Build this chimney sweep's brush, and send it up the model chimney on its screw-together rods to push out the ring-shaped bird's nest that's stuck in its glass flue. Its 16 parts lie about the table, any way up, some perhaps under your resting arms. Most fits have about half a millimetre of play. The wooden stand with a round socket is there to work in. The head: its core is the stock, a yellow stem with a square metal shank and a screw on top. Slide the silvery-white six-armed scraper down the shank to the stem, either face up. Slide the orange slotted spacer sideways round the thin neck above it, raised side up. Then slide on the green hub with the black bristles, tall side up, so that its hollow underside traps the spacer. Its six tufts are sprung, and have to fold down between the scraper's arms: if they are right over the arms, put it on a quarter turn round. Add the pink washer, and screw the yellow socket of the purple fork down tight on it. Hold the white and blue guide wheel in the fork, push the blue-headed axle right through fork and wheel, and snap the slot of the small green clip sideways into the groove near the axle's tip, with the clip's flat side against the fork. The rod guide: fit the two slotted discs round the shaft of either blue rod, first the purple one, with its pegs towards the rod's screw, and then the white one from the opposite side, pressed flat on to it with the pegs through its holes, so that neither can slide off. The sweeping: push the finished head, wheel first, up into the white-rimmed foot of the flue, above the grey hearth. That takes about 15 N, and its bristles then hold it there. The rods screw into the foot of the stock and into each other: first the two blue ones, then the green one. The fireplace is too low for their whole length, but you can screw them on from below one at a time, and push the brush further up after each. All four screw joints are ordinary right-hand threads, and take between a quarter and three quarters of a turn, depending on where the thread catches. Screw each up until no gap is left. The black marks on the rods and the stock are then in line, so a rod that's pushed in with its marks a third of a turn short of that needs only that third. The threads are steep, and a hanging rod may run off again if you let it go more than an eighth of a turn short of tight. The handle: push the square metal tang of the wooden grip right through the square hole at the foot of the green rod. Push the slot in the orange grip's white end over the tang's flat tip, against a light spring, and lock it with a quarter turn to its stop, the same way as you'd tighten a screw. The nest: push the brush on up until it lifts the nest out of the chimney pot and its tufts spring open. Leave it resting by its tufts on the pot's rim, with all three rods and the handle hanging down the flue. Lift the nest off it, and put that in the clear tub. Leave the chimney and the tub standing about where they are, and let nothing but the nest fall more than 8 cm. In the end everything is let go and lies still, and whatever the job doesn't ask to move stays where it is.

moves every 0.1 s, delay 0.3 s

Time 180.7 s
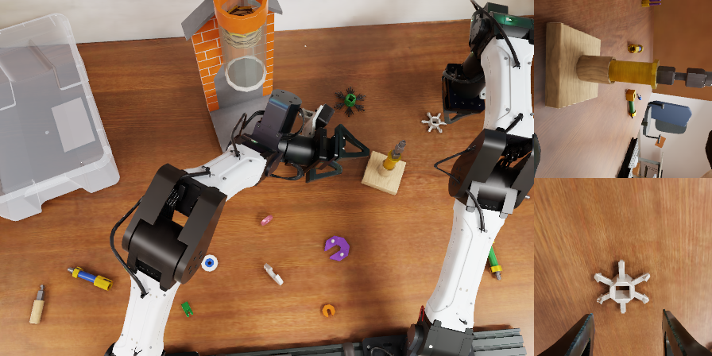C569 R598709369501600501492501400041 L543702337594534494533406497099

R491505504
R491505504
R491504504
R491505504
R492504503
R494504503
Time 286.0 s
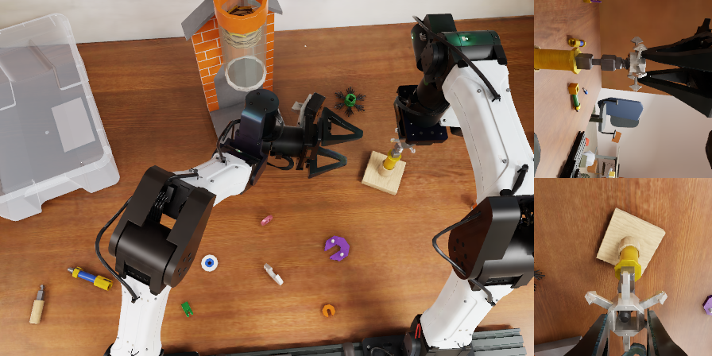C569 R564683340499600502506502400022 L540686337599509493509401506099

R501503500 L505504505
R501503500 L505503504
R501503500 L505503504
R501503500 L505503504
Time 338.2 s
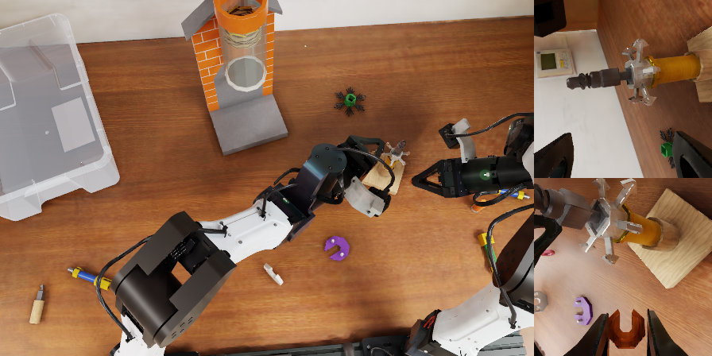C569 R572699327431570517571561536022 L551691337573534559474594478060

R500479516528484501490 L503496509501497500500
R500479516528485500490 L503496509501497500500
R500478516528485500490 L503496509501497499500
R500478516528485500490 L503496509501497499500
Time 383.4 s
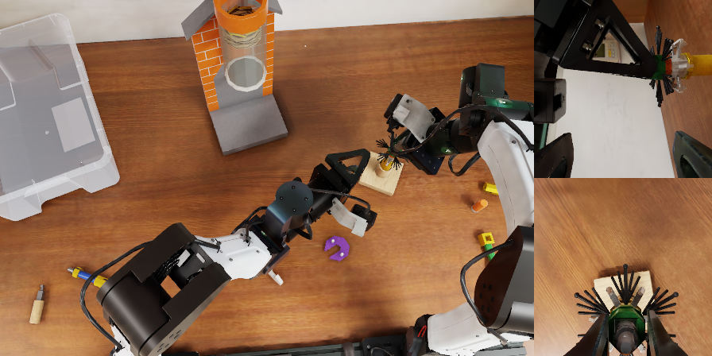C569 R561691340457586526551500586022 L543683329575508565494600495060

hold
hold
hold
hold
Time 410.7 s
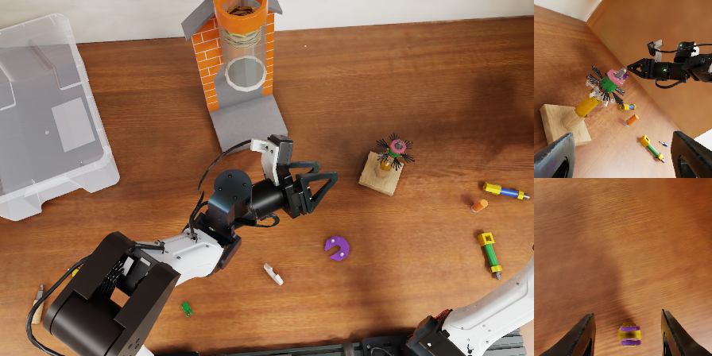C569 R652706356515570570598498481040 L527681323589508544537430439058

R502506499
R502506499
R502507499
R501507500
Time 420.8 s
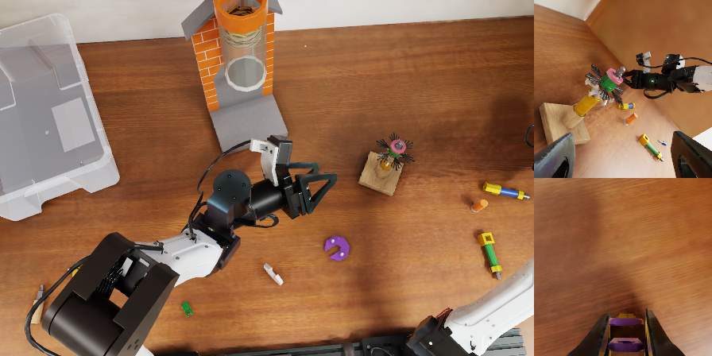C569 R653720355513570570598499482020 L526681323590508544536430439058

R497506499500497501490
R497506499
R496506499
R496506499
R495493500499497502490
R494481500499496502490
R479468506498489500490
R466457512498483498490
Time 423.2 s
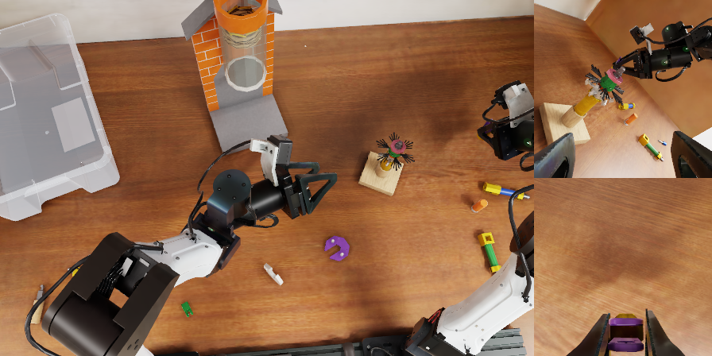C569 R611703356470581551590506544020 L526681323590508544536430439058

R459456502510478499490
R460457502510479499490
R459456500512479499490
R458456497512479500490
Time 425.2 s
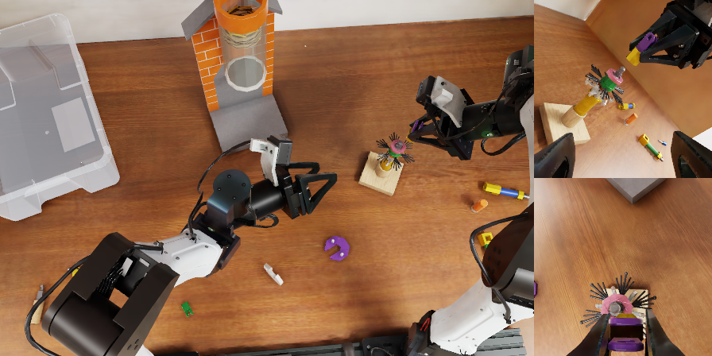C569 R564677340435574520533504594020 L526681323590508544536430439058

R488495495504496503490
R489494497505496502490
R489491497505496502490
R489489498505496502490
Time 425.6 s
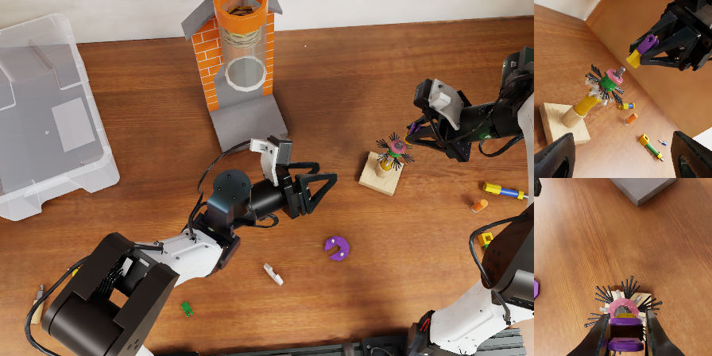C569 R563678340434573519531503595020 L526681323590508544536430439058

R490488498505497502490
R490488498505497502490
R490488498505497502490
R490488498505497502490
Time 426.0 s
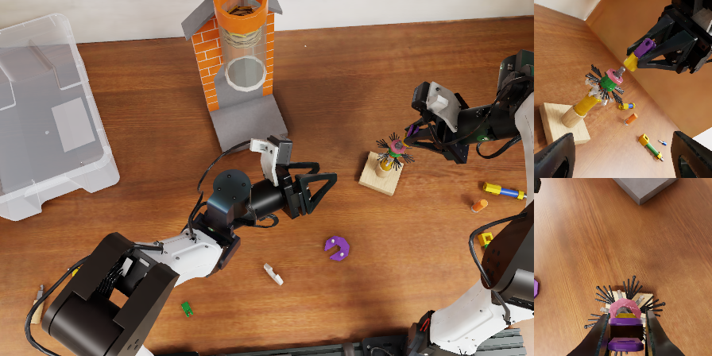C569 R563679339434573518530503595020 L526681323590508544536430439058

R490488498505497502490
R490488497504497502490
R491488497504497503490
R491488498504497503490
R490488498504497502490
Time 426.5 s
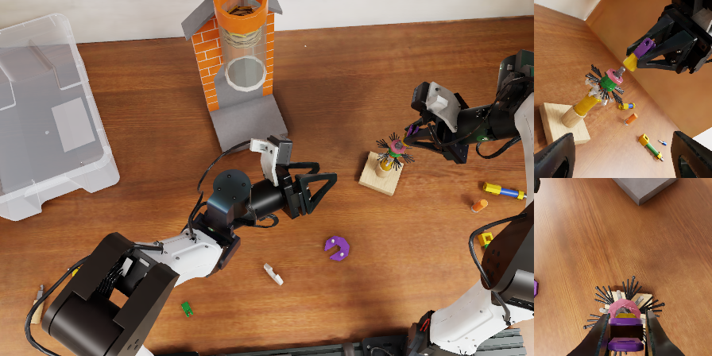C569 R563679339434573519530503595020 L526681323590508544536430439058

R491488498504497502490
R491488498504497502490
R487483497506497504490
R483477497508496505490
R483478497507496505490
R486481497507496504490
R489485498505497504490
R490486498505497503490
R492489498504497502490
R494492498503498501490
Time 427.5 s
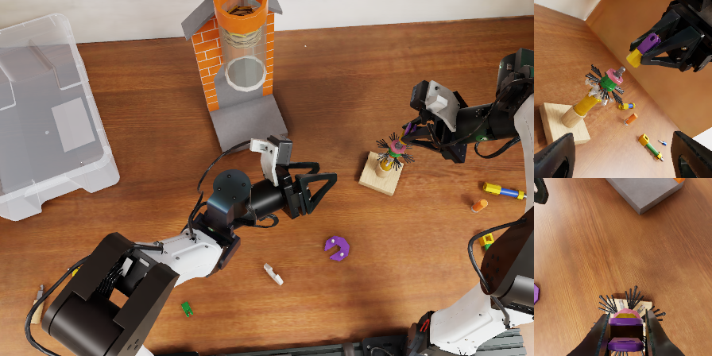C569 R561676339433571520529501596020 L526681323590508544536430439058

R496495498502498501490
R497497499502498500490
R498497499
R497497498
R496497499
R496497499
R496497498
R496497498
R496497498
R496497499
R496497499
R497497499
R497497499
R497497499
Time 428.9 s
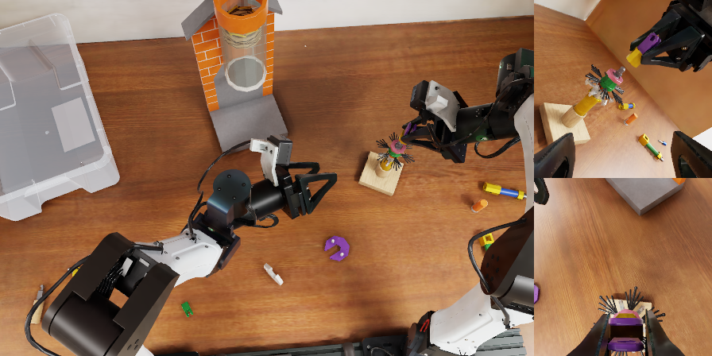C569 R561676339433571520529500596020 L526681323590508544536430439058

R498497499
R498497499
R498497499
R498497499
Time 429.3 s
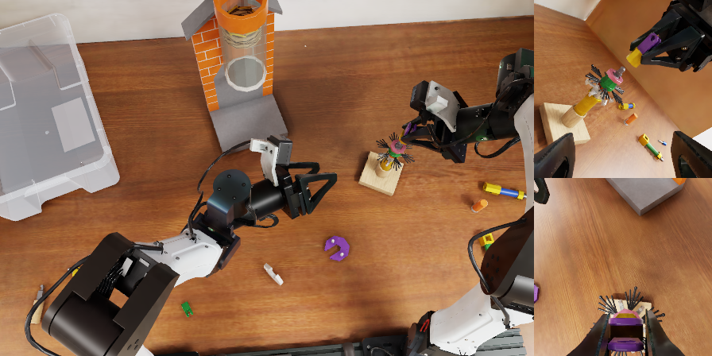C569 R561676339433571520528500596020 L526681323590508544536430439058

R498497499
R498498499
R498498499
R497501499
R497504499
R497505500
R497505500
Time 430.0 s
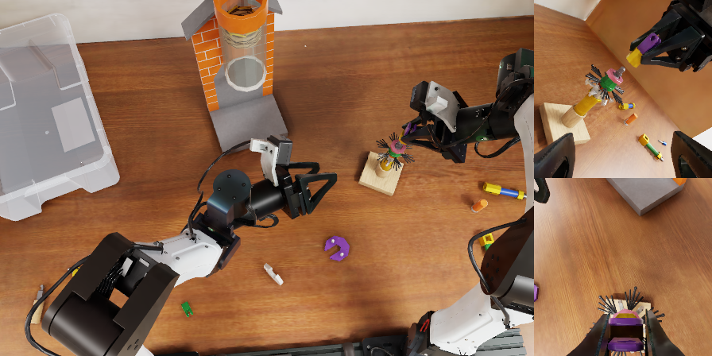C569 R561676339433571520528500596020 L526681323590508544536430439058

R496505500
R496505500
R496502500
R496499500
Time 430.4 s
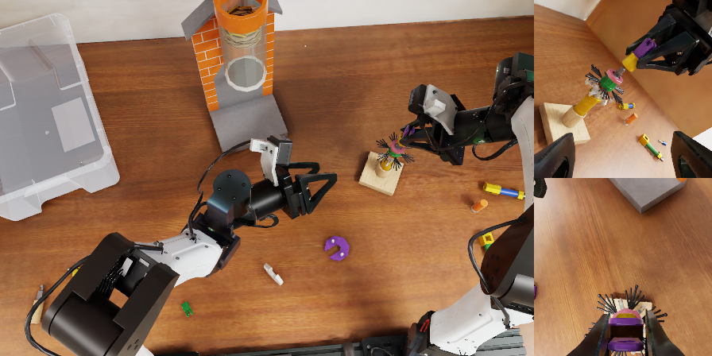C569 R561679339433571520528500596020 L526681323590508544536430439058

R497498500
R497498500
R497498500
R497498500
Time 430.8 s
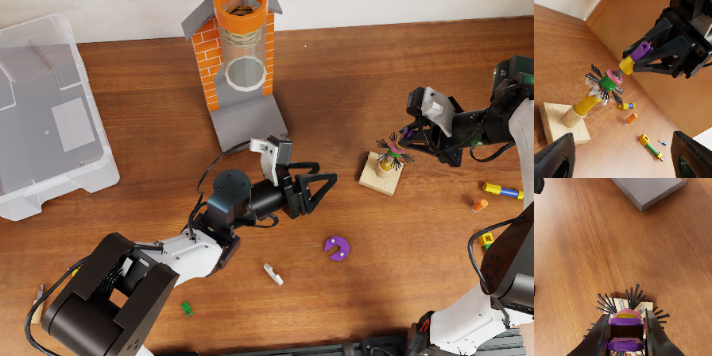C569 R560680339433571520527500596020 L526681323590508544536430439058

R497498500
R497498500
R498498500
R498498500
R499498500
R499497500
R499497500
R499500500
R499502500
R499504500
R499504500
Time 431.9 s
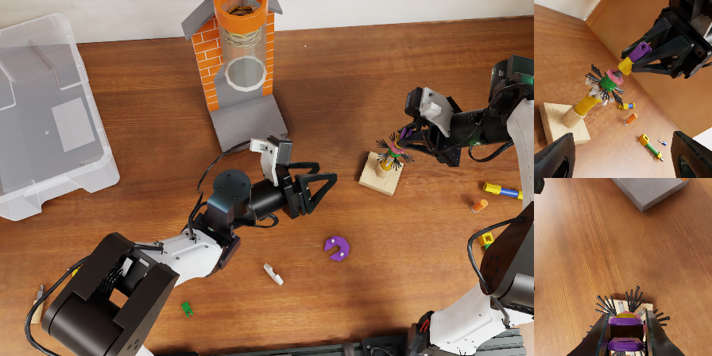C569 R560681339433571520527499596020 L526681323590508544536430439058

R499504500
R499505500
R499503500
hold
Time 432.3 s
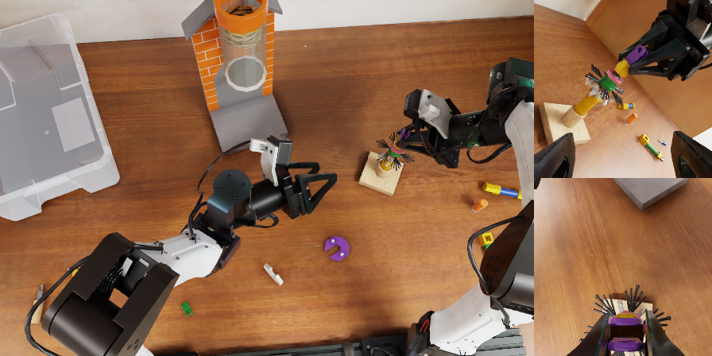C569 R560682339433571520527499596020 L526681323590508544536430439058

hold
hold
R499496499500503500490
R499492498502505499490
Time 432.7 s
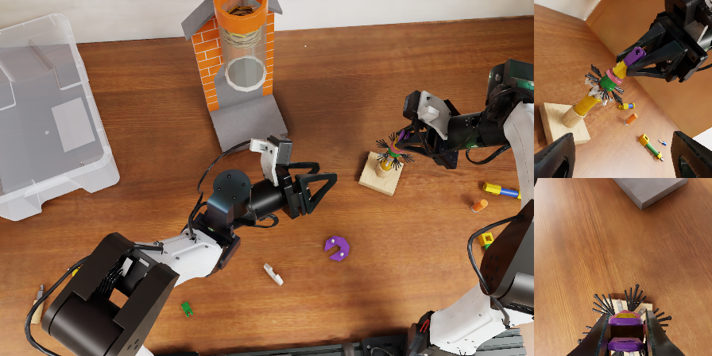C569 R560683339432571520527498596020 L526681323590508544536430439058

R499492499501508499490
R500493500500511500490
R501497500498514500490
R502500499497516501490
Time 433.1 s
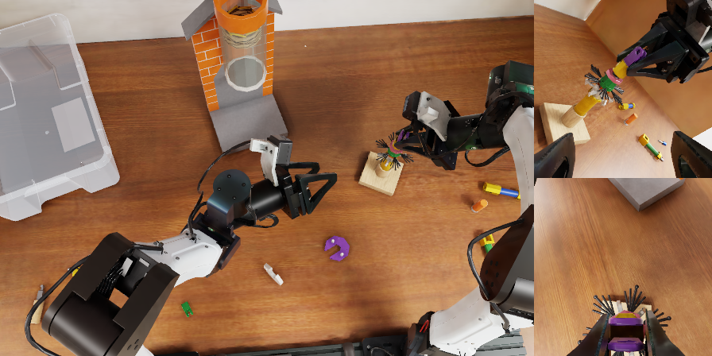C569 R560682339433570523529496596020 L526681323590508544536430439058

R502501499496518501490
R502500499496518501490
R502501499495519502490
R503501499495519502490
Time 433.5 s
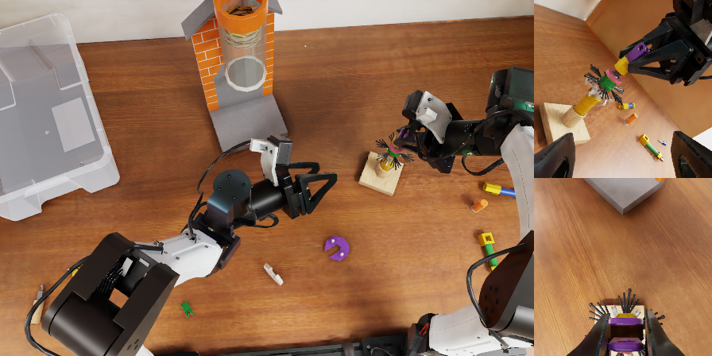C569 R559681340437569534541493591020 L526681323590508544536430439058

R504502499495520502490
R504502500495520502490
R504502500495520502490
R504502501495520501490
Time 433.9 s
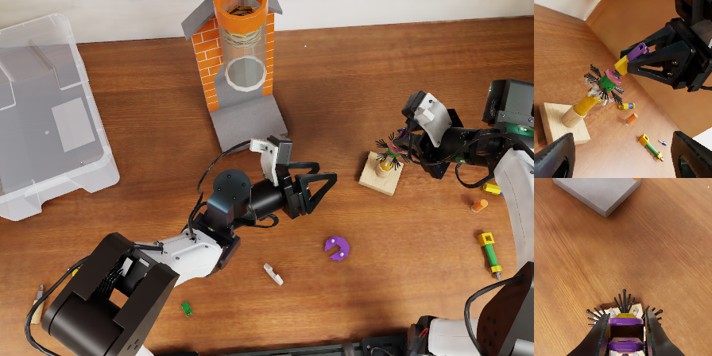C569 R559681340442568545556493583020 L526681323590508544536430439058

R505502501495520501490
R505502501496520502490
R505503501496520502490
R505503500496520502490
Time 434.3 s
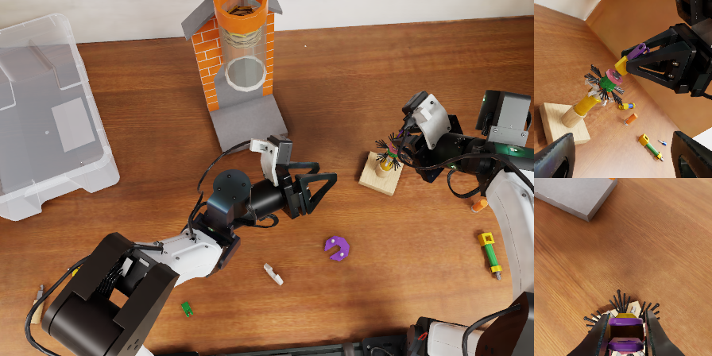C569 R559681340450568553569495572020 L526681323590508544536430439058

R505503501497520502490
R505503501497520502490
R505503500497520502490
R505503500497520502490
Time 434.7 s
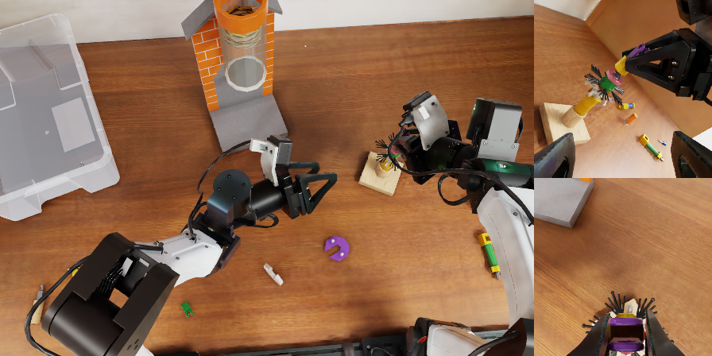C569 R560681340459568561581496558020 L526681323590508544536430439058

R505503500497520502490
R505503501497520502490
R505503501497520502490
R505503500498520502490
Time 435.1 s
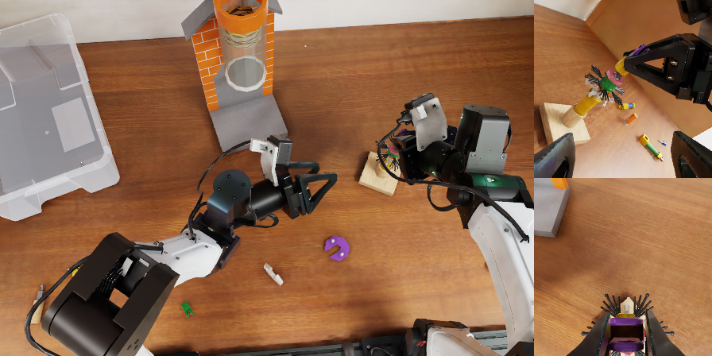C569 R560681340472568568591497541020 L526681323590508544536430439058

R505503500498520502490
R505503501498520501490
R505502503498520501490
R505500505499520502490
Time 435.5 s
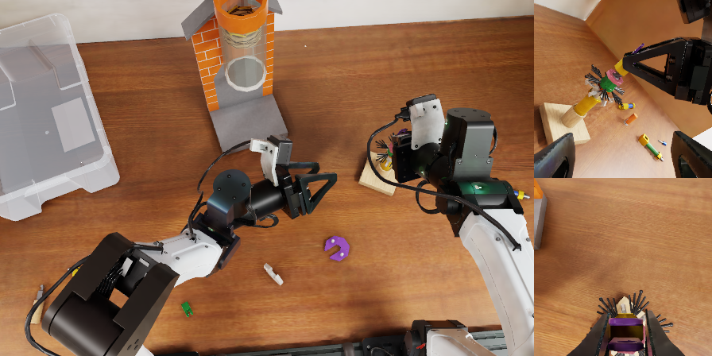C569 R560681340482568571596498527020 L526681323590508544536430439058

R505499505499520502490
R505499504499520502490
R505499505500520501490
R505499505500520501490
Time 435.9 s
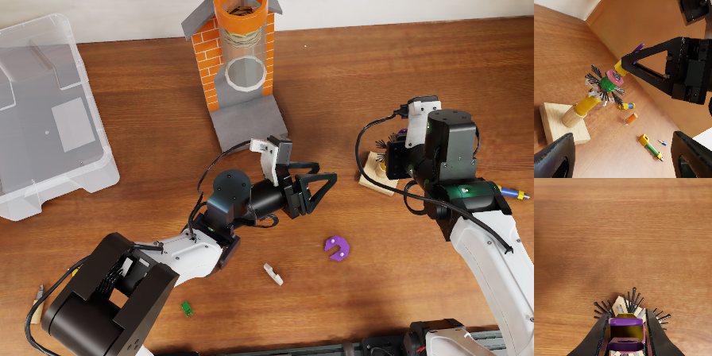C569 R561681340494569572600498510020 L526681323590508544536430439058

R504498505499521501490
R504498505499521501490
R504498505500520501490
R504498505501520502490
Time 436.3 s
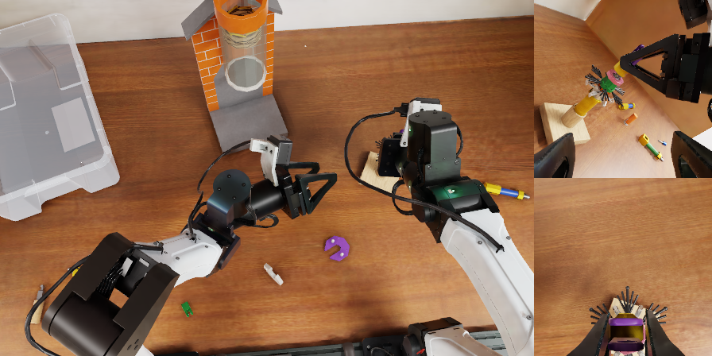C569 R561682340506569572600499492020 L526681323590508544536430439058

R503497505501520502490
R503497505500520501490
R502496505501520501490
R502497505502520501490
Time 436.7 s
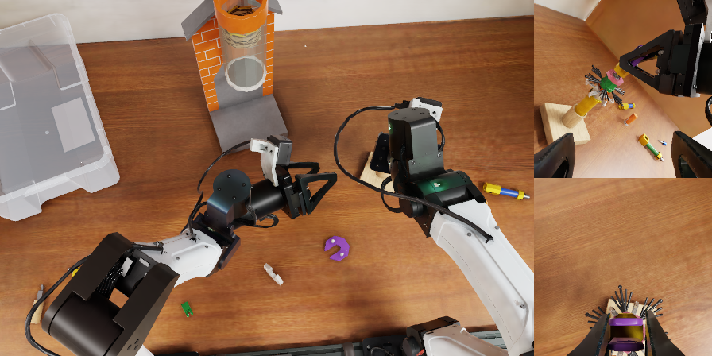C569 R561682340520570569596500472020 L526681323590508544536430439058

R502497505502520501490
R502497505502519501490
R501497506502519501490
R501497505502519501490
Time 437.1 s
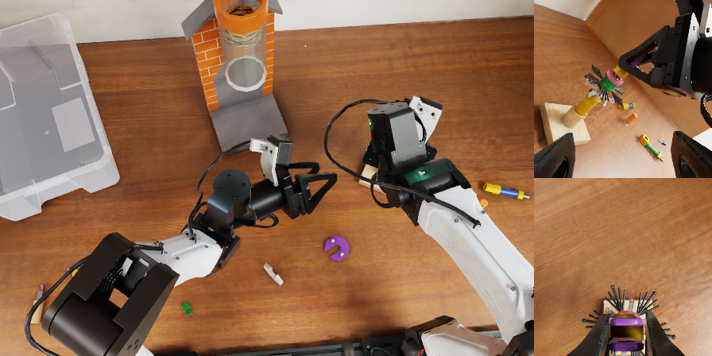C569 R562682340530570564591500458020 L526681323590508544536430439058

R501497506503520501490
R501497505503520501490
R501497506503520500490
R500498506503519500490
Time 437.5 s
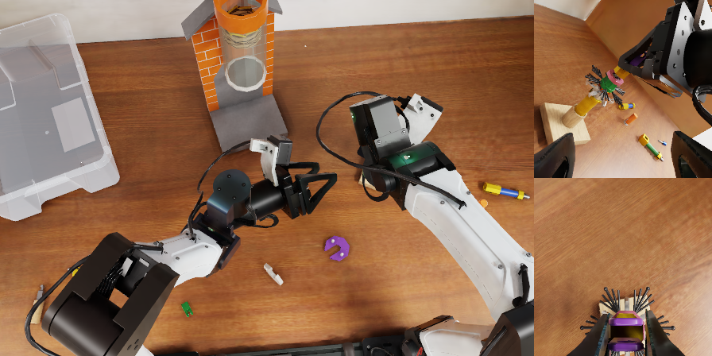C569 R562682340541571558582500443020 L526681323590508544536430439058

R500498506504519500490
R500498506504519500490
R500498506504519500490
R500498506504519500490
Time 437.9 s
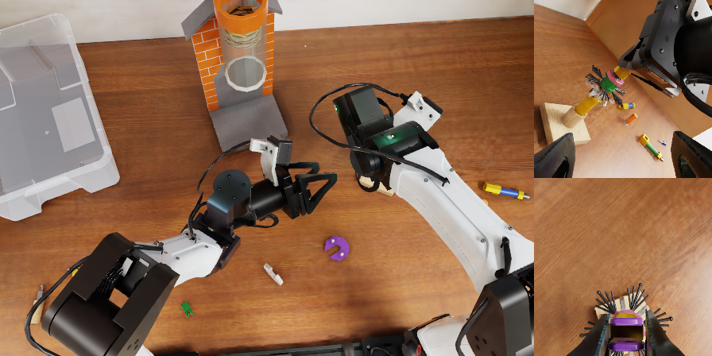C569 R562682339550572549570499429020 L526681323590508544536430439058

R500498506505519500490
R499499506505519500490
R499499506504519500490
R500500506504519500490
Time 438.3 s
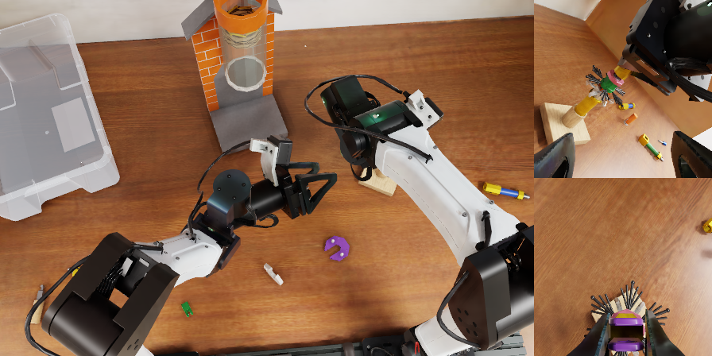C569 R563682339557572539557499418020 L526681323590508544536430439058

R500500507504517499490
R500500507504516499490
R500500507504511499490
R500500507504507499490
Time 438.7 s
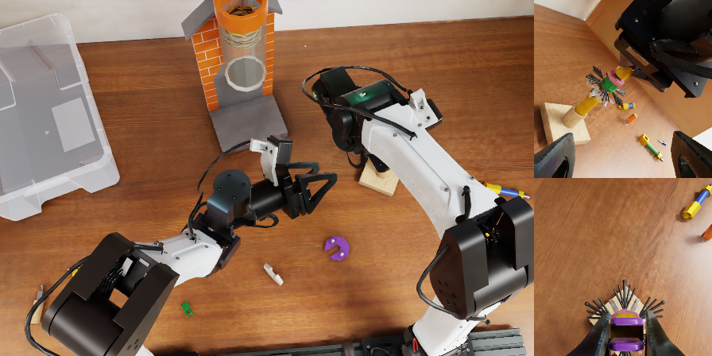C569 R563682338563573527541499409020 L526681323590508544536430439058

R500500506503504499490
R500500506501502498490
R500500506
R500500506
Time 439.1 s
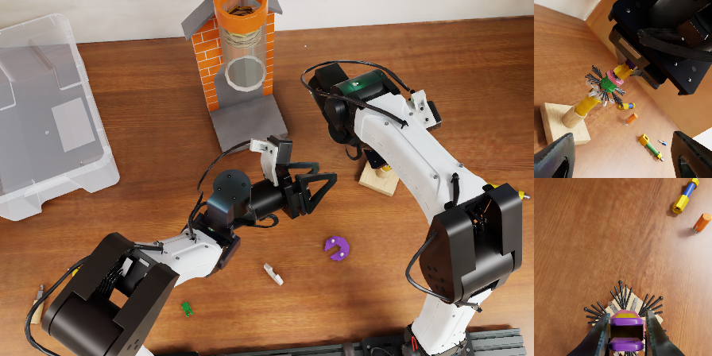C569 R563683338565572523531502405020 L526681323590508544536430439058

R500500506
R500500507
R500500506
R500500504
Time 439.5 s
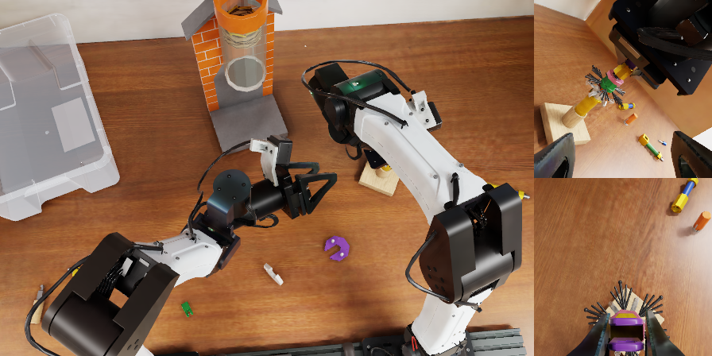C569 R563683338566572522530502405020 L526681323590508544536430439058

R500500504
R500500504
R500500504
R500500504
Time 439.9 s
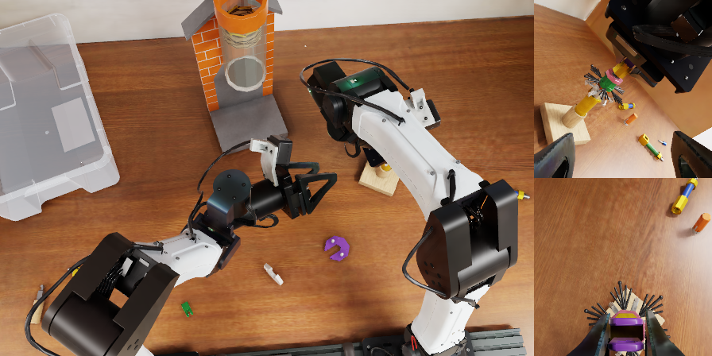C569 R563683339566572522530501405020 L526681323590508544536430439058

R500500504
R501500503
R501500502
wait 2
R501500501501502500490
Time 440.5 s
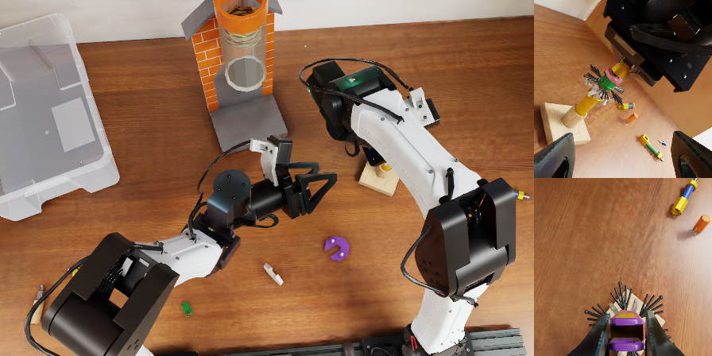C569 R563683339567571521530501405020 L526681323590508544536430439058

R501500501501504500490
R501500501501504500490
R500500501501503500490
R501502499
R502505498499501499490
R502505497
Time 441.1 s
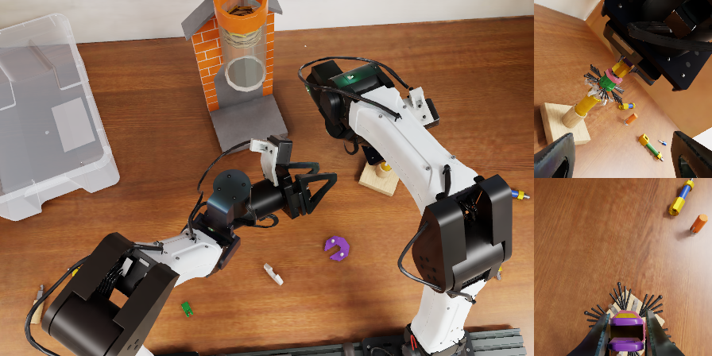C569 R563683339568571520527500404020 L526681323590508544536430439058

R502505497
R502505497
R502505497
R502505497
R502505497
R502505497
R501505497
R500505498
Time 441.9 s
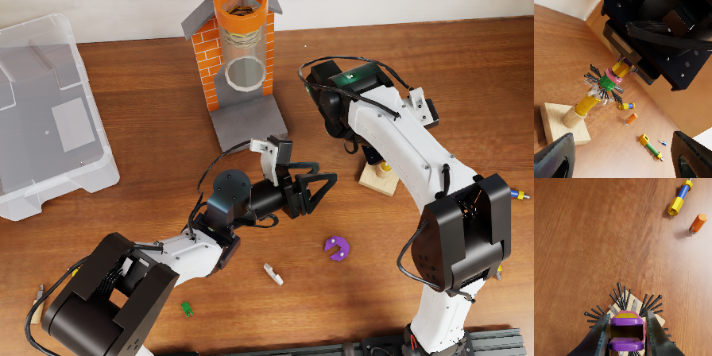C569 R563683339568571519526501404020 L526681323590508544536430439059

R499504498
R499504498
R499505498
R499505498
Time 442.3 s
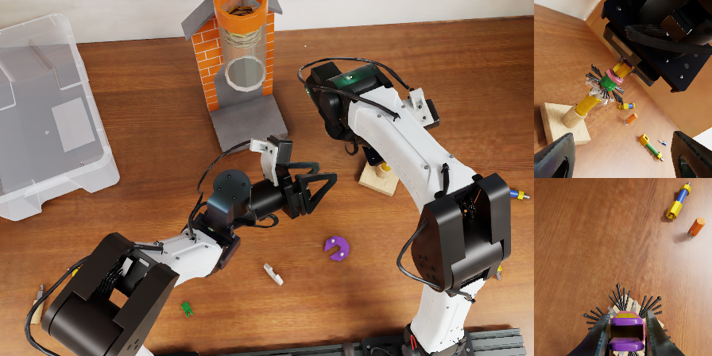C569 R563683339569569519527500404020 L526681323590508544536429439059

R499505498
R499504498
R499505498
R499504498
R499499498500500502490
R499495498500501503490
R499490497501500503490
R499485497501499503490
R499485498502496503490
R498486498502493503490
R499486498501488502490
R499487497500484502490
R499488497499479501490
R500488497498477499490
R500489497497475498490
R500489497496474497490
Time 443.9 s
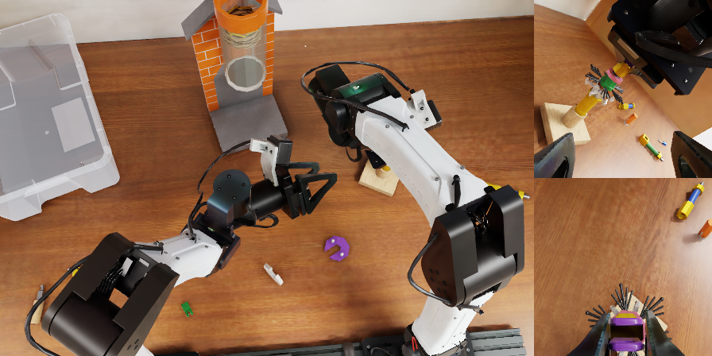C569 R563682340566570528535504406020 L526681323590508544536429439059

R500490497496473497490
R499490497496472497490
R499491497495472497490
R500491498495472497490
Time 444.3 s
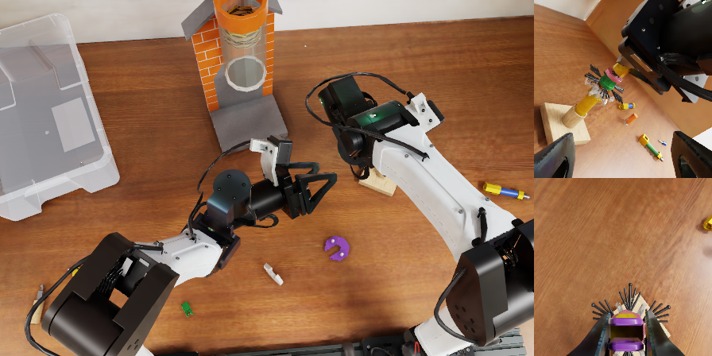C569 R563682340558569543555505416020 L526681323590508544536429439059

R500491498496472497490
R500492498496472497490
R499492497497472496490
R499492497497472496490
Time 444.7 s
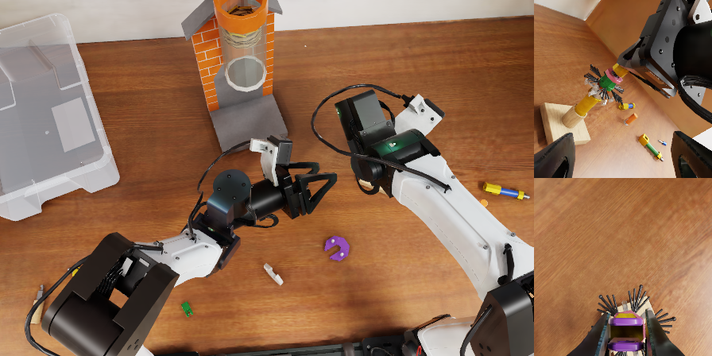C569 R562682340547569555574504433020 L526681323590508544536429439059

R498492497498472496490
R498492498498472496490
R497493498499471497490
R496493498499471497490
